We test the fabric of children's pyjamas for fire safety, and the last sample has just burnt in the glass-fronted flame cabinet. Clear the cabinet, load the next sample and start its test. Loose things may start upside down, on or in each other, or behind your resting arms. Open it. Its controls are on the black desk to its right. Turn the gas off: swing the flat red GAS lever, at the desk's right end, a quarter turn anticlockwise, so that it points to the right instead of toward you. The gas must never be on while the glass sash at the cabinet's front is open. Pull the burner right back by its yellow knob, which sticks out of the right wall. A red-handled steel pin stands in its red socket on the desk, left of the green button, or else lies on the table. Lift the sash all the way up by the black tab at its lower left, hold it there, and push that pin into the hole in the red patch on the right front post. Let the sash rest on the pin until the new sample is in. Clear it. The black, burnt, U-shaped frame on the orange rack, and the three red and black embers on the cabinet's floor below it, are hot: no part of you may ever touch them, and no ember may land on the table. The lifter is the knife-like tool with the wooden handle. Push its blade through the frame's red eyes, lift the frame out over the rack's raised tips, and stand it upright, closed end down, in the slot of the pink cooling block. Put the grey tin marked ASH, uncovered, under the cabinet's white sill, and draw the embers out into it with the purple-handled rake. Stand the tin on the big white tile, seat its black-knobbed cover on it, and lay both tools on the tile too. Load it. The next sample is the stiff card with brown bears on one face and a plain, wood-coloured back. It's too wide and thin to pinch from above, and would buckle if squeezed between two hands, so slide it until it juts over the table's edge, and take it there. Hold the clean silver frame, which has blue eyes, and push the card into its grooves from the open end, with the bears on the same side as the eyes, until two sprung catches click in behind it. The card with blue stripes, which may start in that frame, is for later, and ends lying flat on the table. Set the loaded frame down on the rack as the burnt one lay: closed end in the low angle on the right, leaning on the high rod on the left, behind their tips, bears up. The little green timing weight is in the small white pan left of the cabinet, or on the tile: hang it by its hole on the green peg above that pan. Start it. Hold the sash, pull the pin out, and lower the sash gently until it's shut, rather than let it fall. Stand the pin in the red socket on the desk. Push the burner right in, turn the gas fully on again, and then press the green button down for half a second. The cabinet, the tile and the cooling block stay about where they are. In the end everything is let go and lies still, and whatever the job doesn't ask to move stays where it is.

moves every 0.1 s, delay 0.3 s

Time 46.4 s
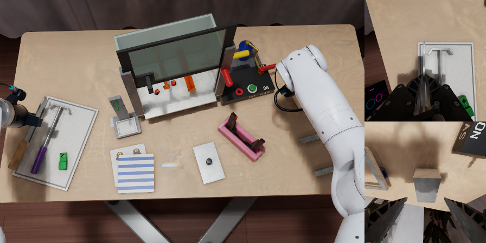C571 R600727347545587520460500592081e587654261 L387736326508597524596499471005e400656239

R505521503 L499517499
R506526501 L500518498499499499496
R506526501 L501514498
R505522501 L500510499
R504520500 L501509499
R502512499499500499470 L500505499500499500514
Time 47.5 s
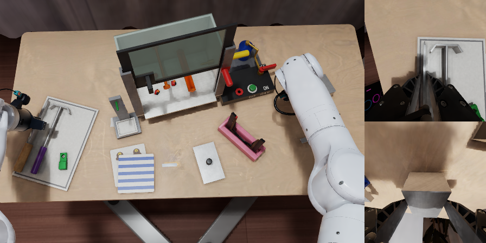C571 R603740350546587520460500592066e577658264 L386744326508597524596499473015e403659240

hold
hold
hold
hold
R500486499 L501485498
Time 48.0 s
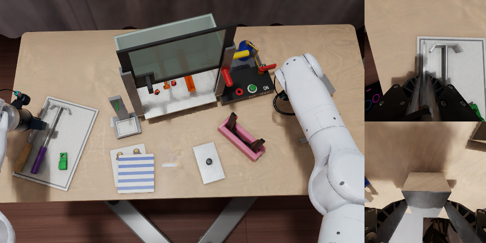C571 R603740350546586520460500592066e578658264 L386744326508597524596499473015e402658240

R499471498 L501470495
R488458495501503510490 L516466489506502494500
R476453487500506518490 L532470483510505488500
R471449482500507523490 L543478474510506485500
R466448480500508526490 L551481473511505483500
R465448480500510526490e529477482 L554483472507503482500
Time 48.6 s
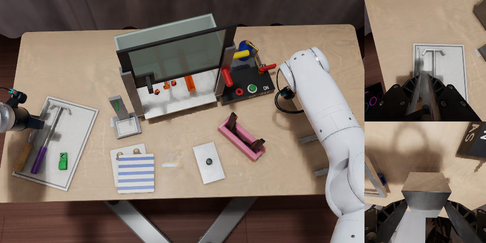C571 R598730345538591515464500593066e586654261 L392733323515594529595494471015e396656231

R463449481500510526490e526477483 L554483473504501482500e487485472
R465448482500509524490 L556481478501499482500e490484480
R462450483501510525490 L555483476497498482500
R458452484501510527490 L558481481495495481505
R457456483500510527490e518489479 L557480483492493482505
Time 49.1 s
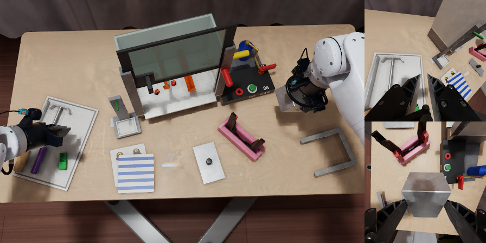C571 R578707332492600506482493598066e601645253 L421721313546578543588468464015e388654211

R454460485500510527490e517490478 L560479485490492481505
R454462487501510526490 L561479487489491480500
R448469487501508529490 L561478487489490480500e502506501
R444478486501506531490 L561478487489490480500e503507502
R443494484500503531490 L560480485490493481500
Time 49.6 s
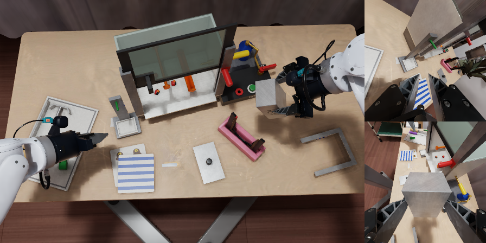C571 R553684322445583509506493600066e610643243 L451710306566562542574435482020e387654206

R441505482499499531490 L560479485491494481500
R444522482497495530490 L547484486493496485500
R445531482497492529490 L536488488496499489500
R458531486496493522490 L518495494498499494500
R469525489496494516490 L507499497
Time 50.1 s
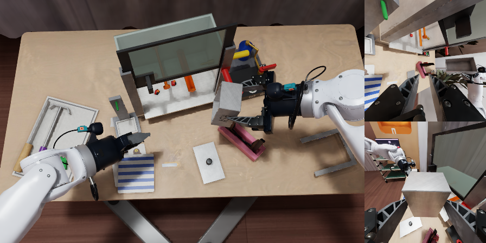C571 R523677314409539512513501599066e612652235 L481698302578544545547412505021e389659207

R484510496498497508490
R493503499
R498497502
R498496502
R498496501
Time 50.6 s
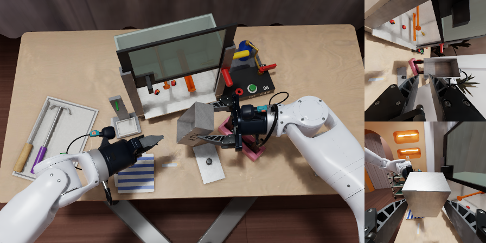C571 R508688307401512501502510599066e604666237 L488696300580539546540409507021e391663207

R499496501
R499497501
R499498501
hold
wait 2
L510504504
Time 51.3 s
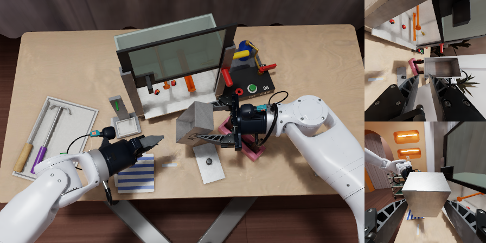C571 R508688307401512501502509600066e604666238 L488696300580539545540409508021e392664207

L519508508
L522508510
L521507510
L517506509
L515505508
L508503506500500500479
L502500502500500500479
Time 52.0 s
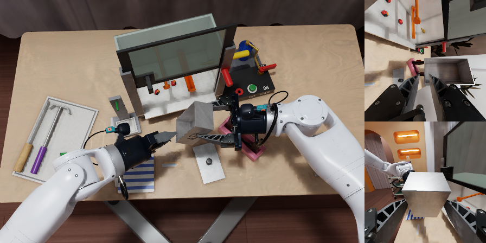C571 R508688307401512501502509600066e604666238 L497700304580539545540408508021e397671212

L499500501500500500492
hold
hold
hold
hold
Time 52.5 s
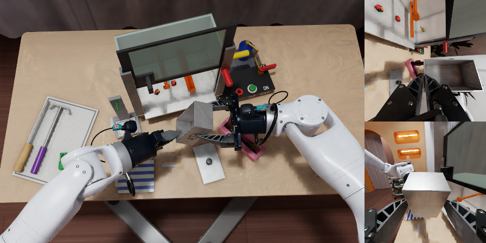C571 R508688307401512501502509600066e604666238 L500702305581538545539408508003e400674214

hold
hold
hold
R501500500500500500517
R500500500500500500517
R500500500500500500512
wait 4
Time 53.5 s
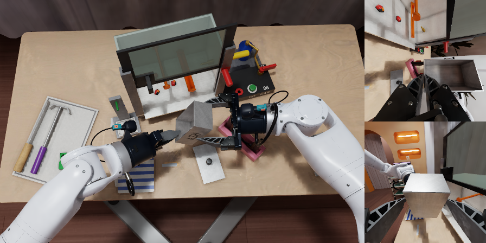C571 R508687308401512501502509600081e604666237 L499702305580539545539408508003e400674214

R513499499
R526498499
R530498501
R527499500
R515500500
R506502501
R501501499
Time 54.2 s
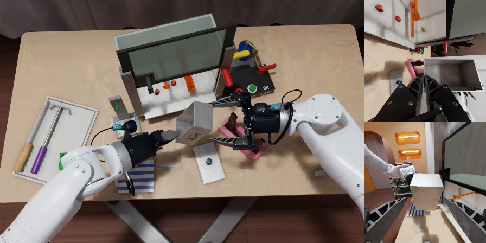C571 R516686307401511500501509600081e606664236 L500702305581539545539408508003e400674214

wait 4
R516507497501498492495 L495509503500499510498
R533514493503497483495 L491518505500497519498
R551517493504497475489 L488523507501496526498
R559518491504495470492 L487529508501495531498
R563515493504495468488 L488529509500495532498
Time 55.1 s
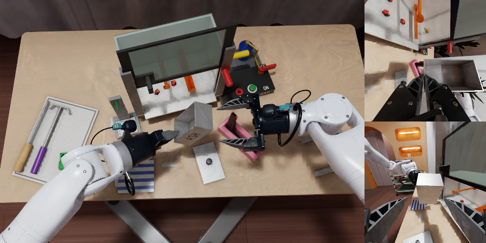C571 R523688306402519499500507600079e609661234 L497705306575547546549413510003e400674216

R562512494505495469491 L490528508500496532498
R562512494505495469487 L489528509501496532498
R562513493504496469491 L489529509500496532498
R561514491504496470488 L491528508499496530498
R560516490504495470492 L492526507500496527498
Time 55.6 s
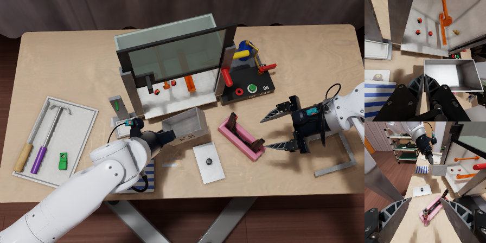C571 R554699303427568495492500600060e616648231 L488722310530581550588456519003e407676228

R558520488504495471488 L496521505500497517498e523498521
R556523486504495472492e506485485 L499518503500499509498e512495514
R554528483503495473493e506486484 L496513507500500505498
R552529482503495474500 L498513506
R547533480503496477500 L497508511
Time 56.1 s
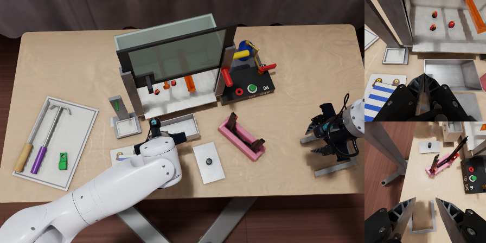C571 R586709299475597499482497598041e619641225 L482735313489586549597498526003e422678241

R543537477502497479500 L496503514
R532532479500498484500 L495501515e501491510
R521525483499498489500 L495500515e500490510
R511513491500499494500 L495500510501500501518
R503505495 L497500504501500501518
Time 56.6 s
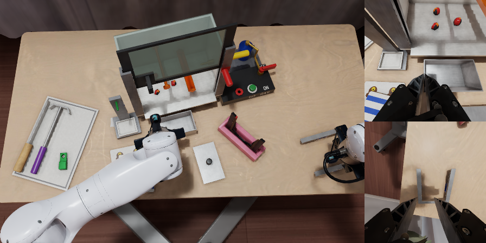C571 R611725292518598507474498596036e622637218 L481739318487586549597500526003e424677244

L498501500500500501512
L498501499
L498502499
L498502499
hold
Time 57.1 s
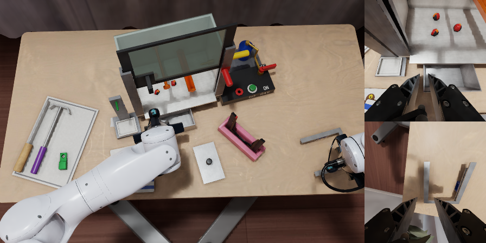C571 R615730289525597507472500596036e622637217 L480739322487586550597500526019e423675245

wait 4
L499484497
L499469494
L484472485503503500500
L467485474504506500500
L448498470503508503500e443476468
L440502473504510505500e442468463
L432503483505510507505
L430504488504510508505
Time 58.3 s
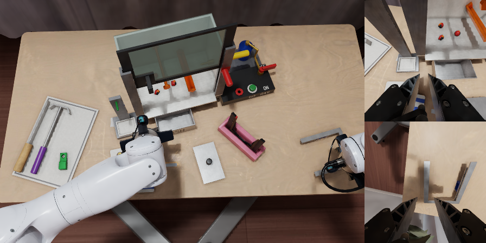C571 R616730289525597507472500596036e622637217 L471730313489584553598501520019e411670239

L429504493504510508505
L429504497504510508500
L428505497503510507500
L427505497502510505500
L427504492503509501500
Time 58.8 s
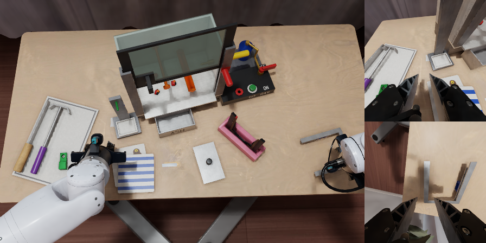C571 R616730289525597507472500596036e622637217 L439731307491577563599511500025e389652218

L427504488503509498500
L431505476502509494500
L434504470503508491500
L448505470502505492500
L461505475501503493500
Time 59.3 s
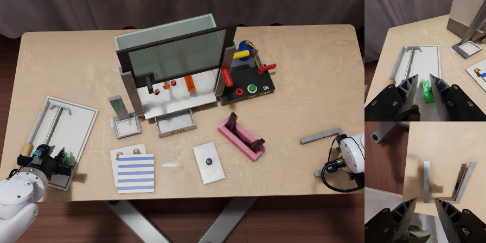C571 R616730289525597507472500596036e622637217 L406732302506572569597511479025e383636201

L483503486500501496500
L491502495
hold
hold
hold
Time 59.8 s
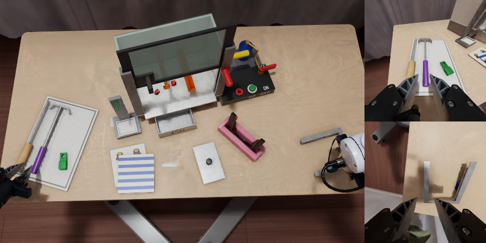C571 R616730289525597507472500596036e622637217 L388733291520568571596501472025e383629195

hold
L504508504500501499506
L506516508500501499506
L506520509
L505521509
L504519508
L504516507
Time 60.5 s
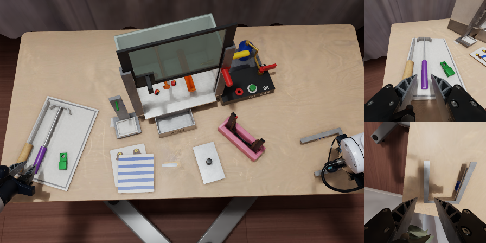C571 R616730289525597507472500596036e622637217 L389737293521568571596500472031e383633197

L502510503500500500469
L501504500500500500469
L499501499500500500483
L499501499500500500483
L499501499500500500483
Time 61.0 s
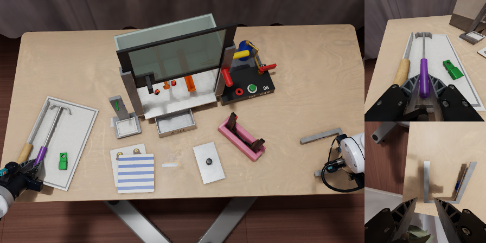C571 R616730289525597507472500596036e622637217 L391744296521568571596500472018e383639202

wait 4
L500486500
L500471500
L514469492504500504490
L528477483509500508490
L547490470509502508490
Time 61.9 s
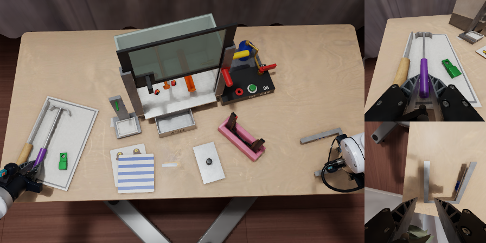C571 R616730289525597507472500596036e622637217 L390742295521569570596499472018e383637200

L554495464509502508490
L560495465508503504490
L561495468506505500490
L562492474504506496490
L564491478503507493490
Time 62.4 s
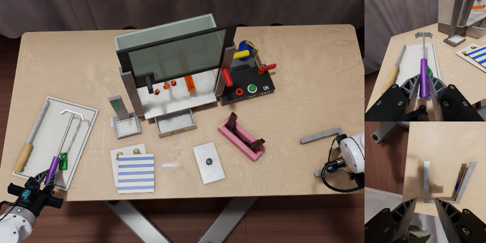C571 R616730289525597507472500596036e622637217 L408733285511560580594519472018e383629194

L565488485501508490490
L565487490498508487490
L565483499495505487490
L565481505492502487490
L565478513491497489490
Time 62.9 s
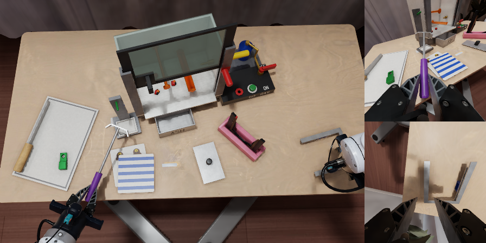C571 R616730289525597507472500596036e622637217 L440729274526554580592512462018e383633196

L562479518490492492490
L557478519491488496490
L550480518492485501490
L545482517493485503490
L543484517493485503490
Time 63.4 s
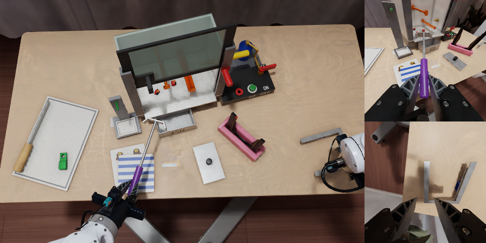C571 R616730289525597507472500596036e622637217 L469724278528564571595490471018e386647207

L531487515496489503490e546542533
L522489511499494502490e534527520
L512496506498494502490
L511496507498494502490
L507495509500495502490
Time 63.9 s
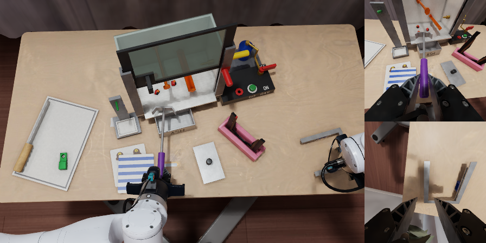C571 R616730289525597507472500596036e622637217 L485719285505575566600495498018e404670231

L497491518503496505490e517437555
L495491525503498505490
L500496522501498502490
L501498513
L502497506e503493505
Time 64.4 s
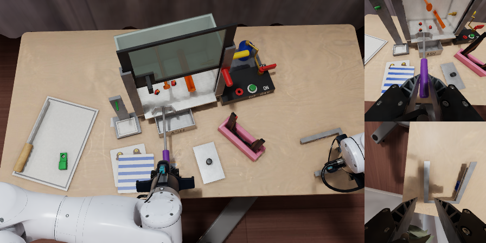C571 R616730289525597507472500596036e622637217 L489719288497578562600498507018e413656251

L501497502e502493504
L500496503
L501497502
L501497502
L501498502
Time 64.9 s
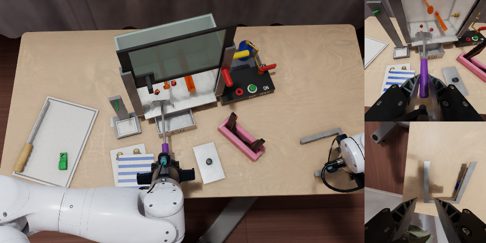C571 R616730289525597507472500596036e622637217 L488719292495578562600500509018e414653254

L500498501
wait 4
L499500514500498501490
L497500528500496501490
L498498536501496500490
L499499535500496500490e509486510
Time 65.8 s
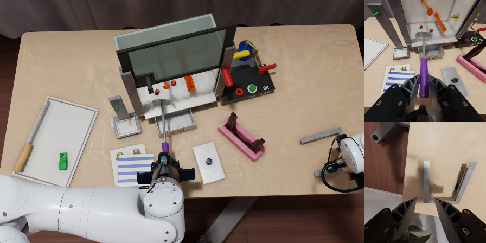C571 R616730289525597507472500596036e622637217 L488719293495578563600500509018e415652254

L499500534500495500490e512484512
L499498536501495501490
L499500534501496501490
L500500534501496500490
L499501530500496500490
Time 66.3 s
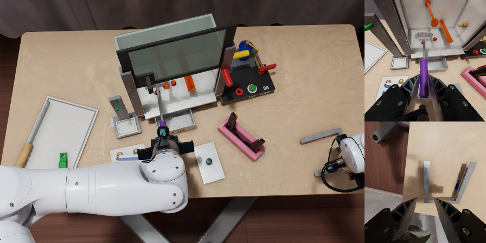C571 R616730289525597507472500596036e622637217 L487719310490578562599500517018e418648258

L500502526500496500490e513491508
L500507514e511492507
L499511505
L499511493500501501490
L499507485499502501490
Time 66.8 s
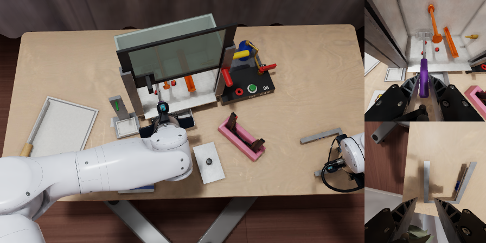C571 R616730289525597507472500596036e622637217 L486720324486578561597499523018e423646261

L500504480499503501490
L499503480e496492500
L499503478499503500490e497490501
L500500480500504501490
L500501479
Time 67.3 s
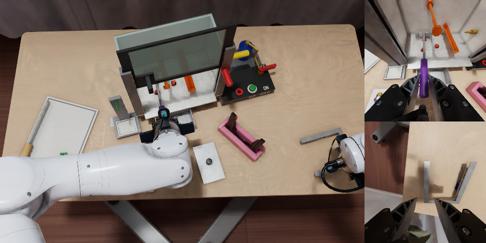C571 R616730289525597507472500596036e622637217 L487722320487577562598500521018e423645261

L501502477500503500490
L502502477499504500490
L501502477499503501490e501490502
L501501477500503501490e504488504
L502500478500504501490
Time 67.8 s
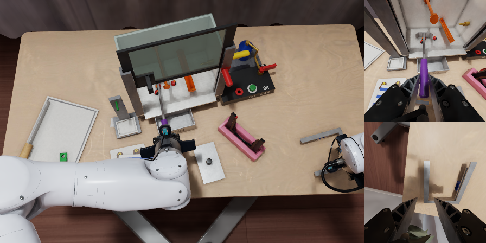C571 R616730289525597507472500596036e622637217 L488722309491577563599499516018e421643261

L502501478499503500490
L502501479500503500490
L501502481e509490505
L501503482e512487507
L503500486
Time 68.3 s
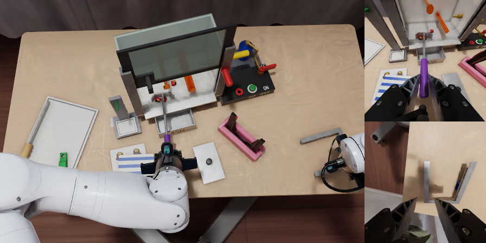C571 R616730289525597507472500596036e622637217 L490722298494577563599499511018e422640262

L503500485
L503501484
L503502484e516486507
L503502484499502501490e520482508
L503499487500503501490
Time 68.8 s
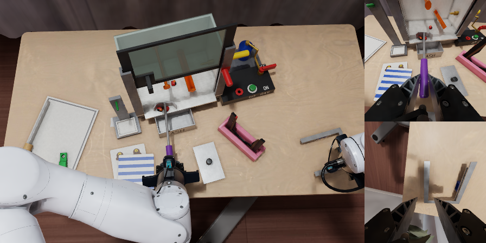C571 R616730289525597507472500596036e622637217 L491722291494577563599499510018e426637264

L502500491
L500501497e506496502
Le505496502
hold
hold
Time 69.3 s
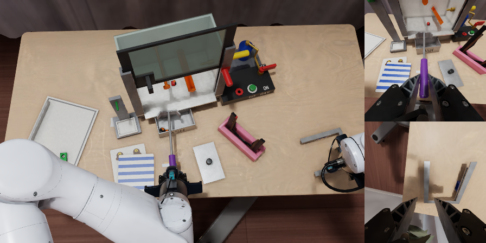C571 R616730289525597507472500596036e622637217 L493723284495578563600499508018e431633266

hold
hold
hold
L501492502
L502484505
